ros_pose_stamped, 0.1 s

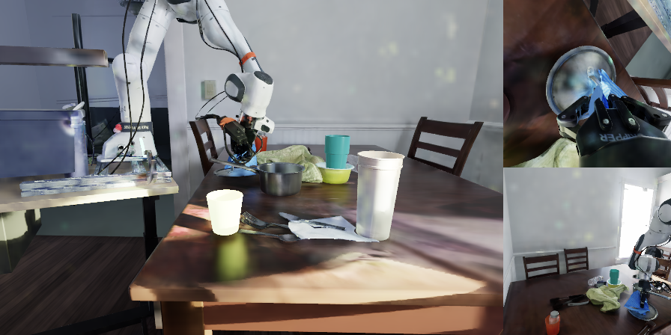R 335 -233 57, -11 41 -91, -25 87 42, 18. Camera -67 -1242 296, 41 88 -23, 91 -42 0
pose: {position: {x: 0.3352, y: -0.2334, z: 0.0573}, orientation: {x: 0.134, y: -0.967, z: -0.216, w: 0.026}}
gripper: {position: 0.0183}

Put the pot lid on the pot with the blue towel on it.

pose: {position: {x: 0.3306, y: -0.2272, z: 0.0807}, orientation: {x: 0.130, y: -0.966, z: -0.222, w: 0.028}}
gripper: {position: 0.0001}
